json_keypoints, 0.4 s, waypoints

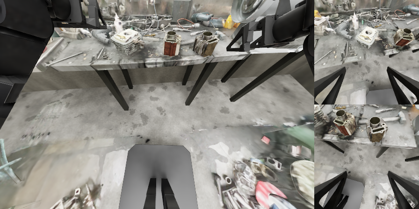R 558 -271 167, 62 17 -77, 26 -97 -1, 99. L 592 260 209, 75 -7 -65, -9 -100 1, 99. Base. Camera 215 24 333, 50 1 -87, 2 -100 1
{"right": {"points": [483.9, -292.2, 259.1, 542.5, -213.8, 167.6, 573.0, -329.2, 166.1]}, "left": {"points": [501.5, 268.4, 287.4, 586.9, 200.4, 209.7, 597.3, 319.0, 208.6]}, "base": [0.0, 0.0, 0.000]}

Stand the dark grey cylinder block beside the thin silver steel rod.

{"right": {"points": [483.9, -292.2, 259.0, 542.5, -213.8, 167.4, 573.0, -329.2, 165.9]}, "left": {"points": [501.8, 268.7, 287.4, 587.0, 200.5, 209.7, 597.5, 319.0, 208.4]}, "base": [19.7, 1.9, 0.000]}
